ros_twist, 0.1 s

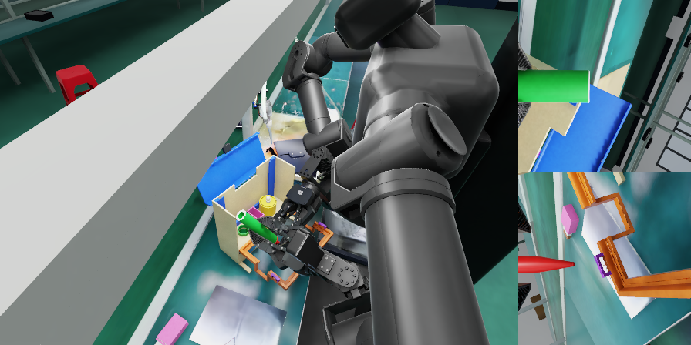R 168 150 155, 24 86 -45, -83 42 37, 43. L 211 179 228, 91 -33 -24, -20 -88 42, 27. Camera 47 545 788, 29 -67 -69, -92 -40 0

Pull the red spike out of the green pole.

right_twist: {linear: {x: -0.002, y: -0.005, z: 0.002}, angular: {x: 0.00, y: 0.00, z: 0.00}}
right_gripper: {position: 0.042}
left_twist: {linear: {x: 0.000, y: 0.000, z: 0.000}, angular: {x: 0.00, y: 0.00, z: 0.00}}
left_gripper: {position: 0.014}
